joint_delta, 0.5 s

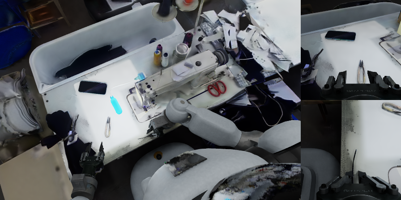R joints -73 70 -5 107 -45 -32 -71, 242 17 11, 0 47 -88, 100 -2 -1, 12. L joints 17 0 96 -126 -54 -21 -30, 297 247 133, 73 -34 -60, -42 -91 0, 45. Camera 126 62 1015, 27 -13 -95, -45 -89 0

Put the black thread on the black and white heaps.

R493510510498491511497488 L500500500500500500500501
